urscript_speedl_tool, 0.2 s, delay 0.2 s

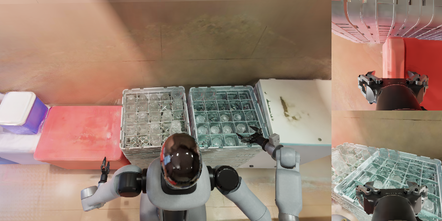R 465 1057 431, -37 58 72, 89 1 45, 101. L -472 1476 355, -1 9 100, 0 100 -9, 100. Camera 1942, 0 88 47, 100 1 0

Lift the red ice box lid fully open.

speedl(in_tool([0.000, 0.000, 0.000, 0.00, 0.00, 0.00]), a=5) # right
rq_move(0) # right
speedl(in_tool([0.000, -0.057, -0.007, 0.08, 0.02, 0.00]), a=5) # left
rq_move(1) # left
